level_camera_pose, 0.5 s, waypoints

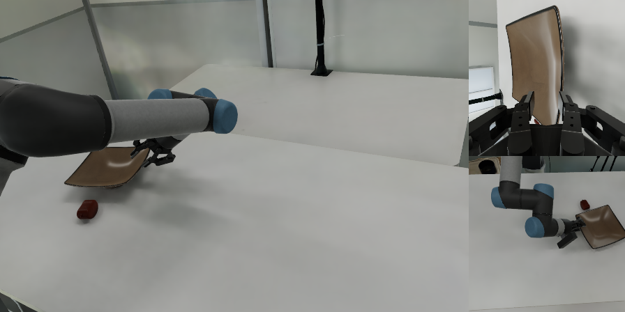R -370 628 1041, -80 58 13, 57 81 -11, 32. Camera 722, -8 53 84, 99 15 0
R408657510420558513557581489032

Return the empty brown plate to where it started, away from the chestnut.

R413662513414547518546588491032
